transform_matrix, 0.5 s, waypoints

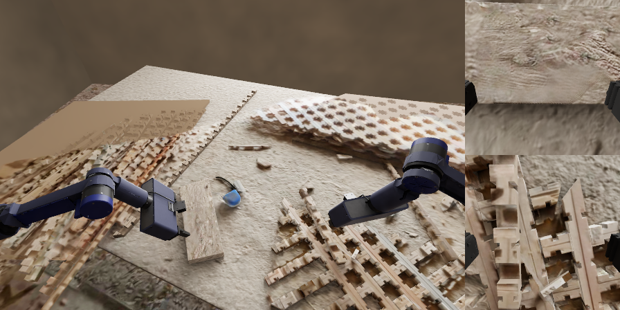R 464 -313 103, 29 5 -96, 19 -98 1, 82. L 479 165 84, 13 -46 -88, -96 -26 -1, 82. Base. Camera 132 -1 691, 72 2 -69, 0 -100 -3
right matrix: 0.939 0.192 0.285 0.464 0.187 -0.981 0.047 -0.313 0.289 0.009 -0.957 0.103; gripper: 0.082
left matrix: 0.229 -0.964 0.134 0.479 -0.846 -0.265 -0.463 0.165 0.482 -0.007 -0.876 0.084; gripper: 0.082
base: 0.000 0.000 0.000

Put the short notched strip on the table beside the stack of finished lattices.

right gripper: 0.081
base: 0.025 -0.004 0.021
